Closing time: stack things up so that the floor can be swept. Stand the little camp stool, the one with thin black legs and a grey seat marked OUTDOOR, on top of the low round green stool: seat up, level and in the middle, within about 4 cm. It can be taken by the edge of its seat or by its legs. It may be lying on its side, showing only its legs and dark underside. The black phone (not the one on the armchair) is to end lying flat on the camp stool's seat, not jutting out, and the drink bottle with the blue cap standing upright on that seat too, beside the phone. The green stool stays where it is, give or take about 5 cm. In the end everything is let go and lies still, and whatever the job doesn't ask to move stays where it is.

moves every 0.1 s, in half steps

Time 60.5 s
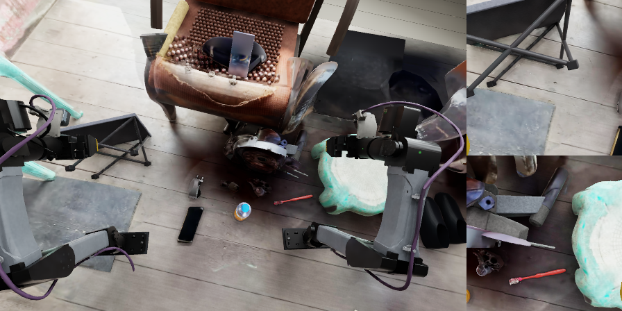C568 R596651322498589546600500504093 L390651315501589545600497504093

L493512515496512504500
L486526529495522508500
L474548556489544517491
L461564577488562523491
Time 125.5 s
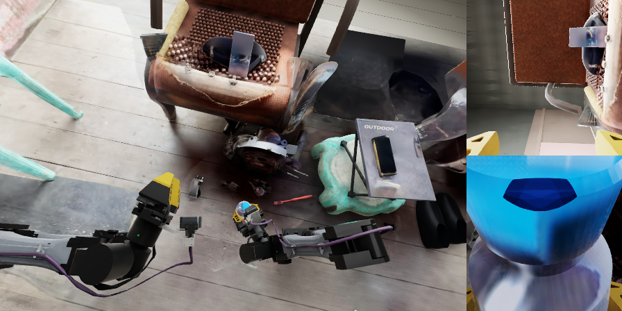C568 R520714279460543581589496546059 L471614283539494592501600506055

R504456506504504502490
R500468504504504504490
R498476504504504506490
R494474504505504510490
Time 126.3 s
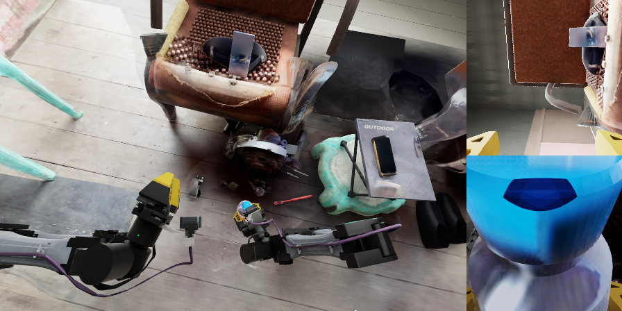C568 R520711279461544581589495546059 L471614283539494592501600506055

R496484504505502508490
R502490506504504504490
R502492504504502504490
R502494502
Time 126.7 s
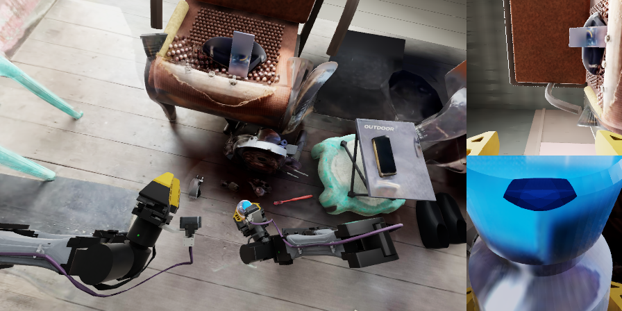C568 R520710279461542582589496545059 L471614283539494592501600506055

R500498502
hold
hold
R504504500
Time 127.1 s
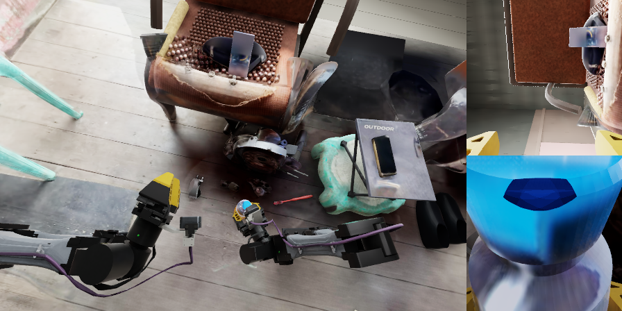C568 R520709279460541582589498545059 L471614283539494592501600506055

R506506500
R506506502
R506506502
R504504500
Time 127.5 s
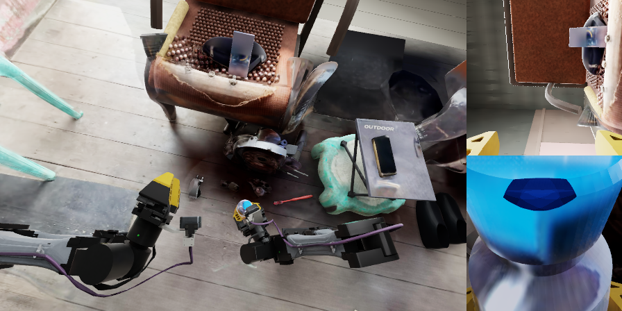C568 R520710279460541582589497545059 L471614283539494592501600506055

hold
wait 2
R504482504
R508464505
R517434509500502498490
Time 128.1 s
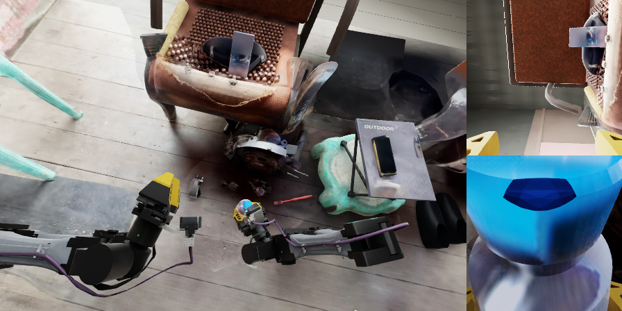C568 R521706279459540582589500545059 L471614283539494592501600506055

R523416510500502494490
R529392516499504490490
R531374520501504490490
R540370523501504486490
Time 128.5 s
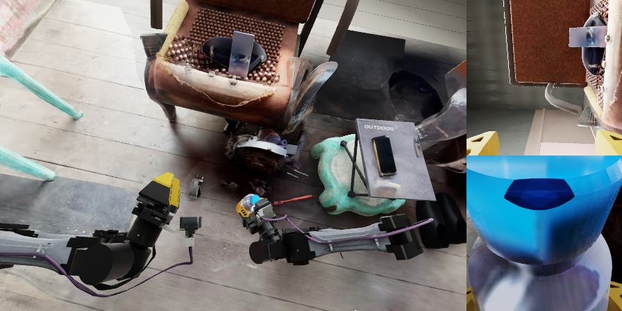C568 R523687281458538583590505543059 L471614283539494592501600506055

R548372523501504482490
R552376524501504480490
R552378524499504480490
R554378528497506480490
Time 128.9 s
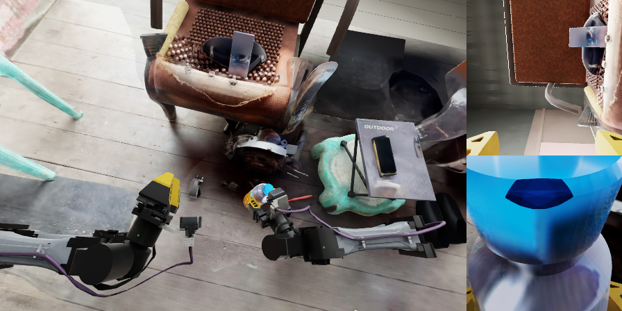C568 R530665286463536585592504539059 L471614283539494592501600506055

R554378528497506482490
R556382530495506484490
R558386530493506484490
R563390534491508485490
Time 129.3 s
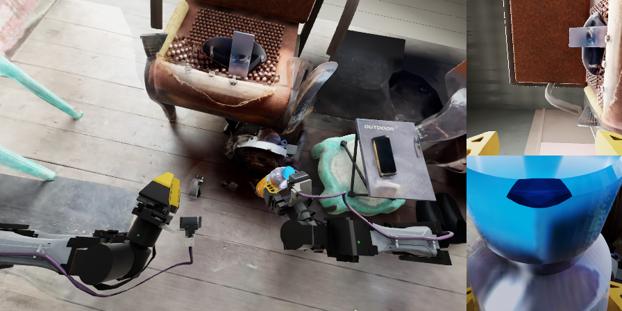C568 R539642292471535589595503530059 L471614283539494592501600506055

R561396536491508487490
R563410544491512485490
R568422549489516487490
R574438559489520489490
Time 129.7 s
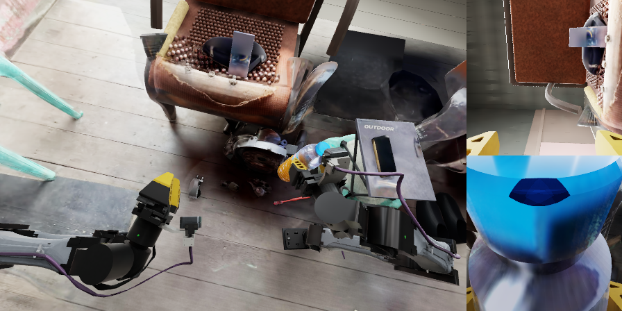C568 R554623302487535593599503513059 L471614283539494592501600506055

R577450565489524491490
R581472566489526493490
R581480568492526499490
R581490568494526502490
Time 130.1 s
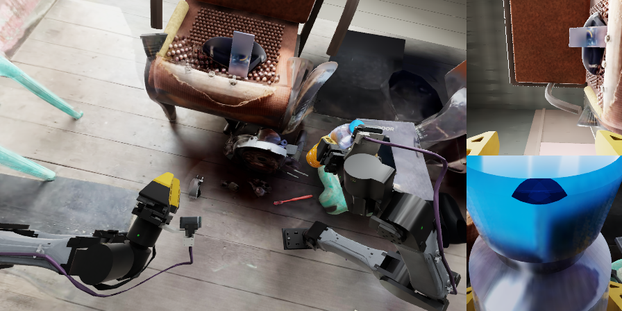C568 R575619312517539591599496483059 L471614283539494592501600506055

R579486575501524508490
R578480577507524512490
R580482581511524511490
R584482578513522511490
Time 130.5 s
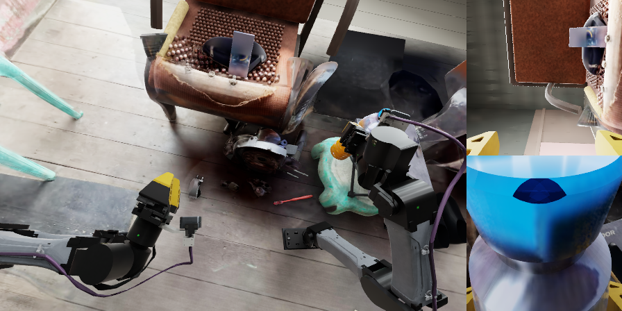C568 R596620321542541581590494456059 L471614283539494592501600506055

R590482580513522509490
R596480577515522509490
R598478577515522509490
R603468573519520507490
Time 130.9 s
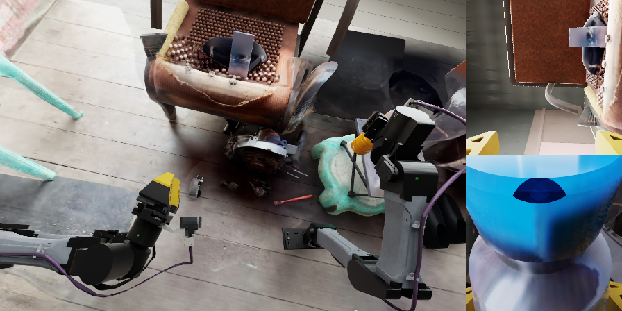C568 R618624327561544566576492436059 L471614283539494592501600506055

R609458568522522504490
R615450562526520502490
R618450558528520502490
R622456556528520500490
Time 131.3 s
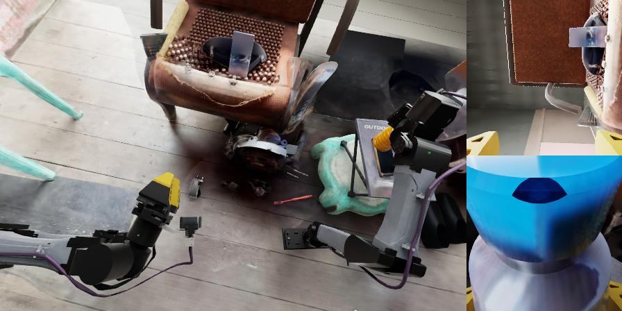C568 R640624331574544551560492420059 L471614283539494592501600506055

R626464553526518498490
R626474551526516498490
R630482547526516496490
R627490545526514494490
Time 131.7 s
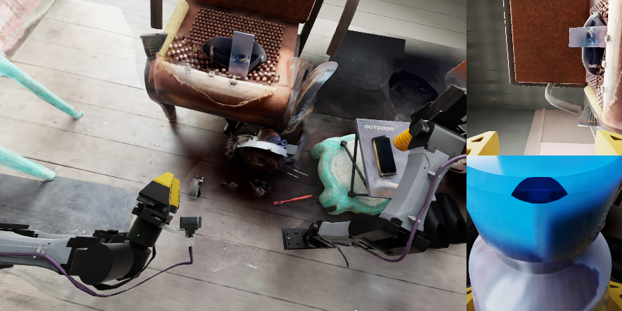C568 R662629333583544535543492410059 L471614283539494592501600506055

R625498543526512494490
R605506541526508492490
R589512540528504492490
R555520540527496490490
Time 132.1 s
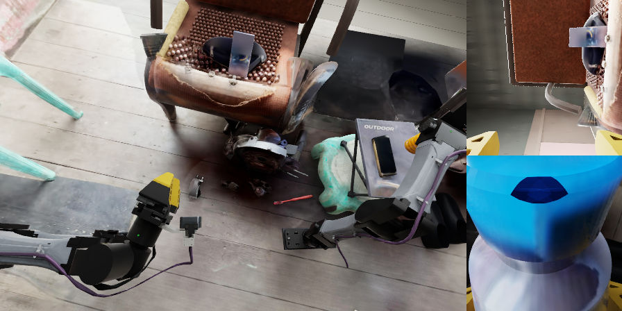C568 R678636333587543526532493406059 L471614283539494592501600506055

R533536540526492492490
R519540541522490494490
R511518537524488492490
R512492529522490492490
